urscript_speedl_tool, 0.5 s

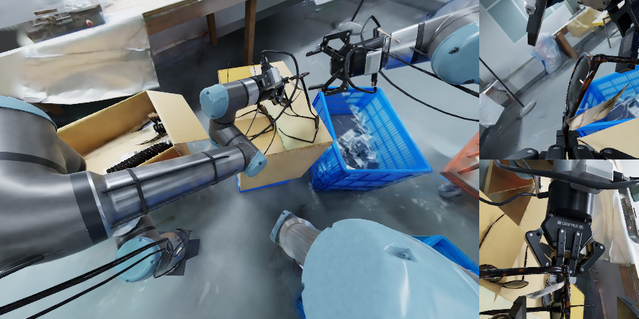R 208 287 444, -76 52 39, -31 -81 49, 87. L 158 343 482, 74 25 62, 38 60 -70, 6. Camera 1108, 0 89 45, 100 0 0

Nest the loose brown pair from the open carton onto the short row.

speedl(in_tool([0.001, 0.001, -0.001, 0.00, 0.00, 0.00]), a=5) # right
rq_move(161) # right
speedl(in_tool([0.000, 0.000, 0.000, 0.00, 0.00, 0.00]), a=5) # left
rq_move(255) # left
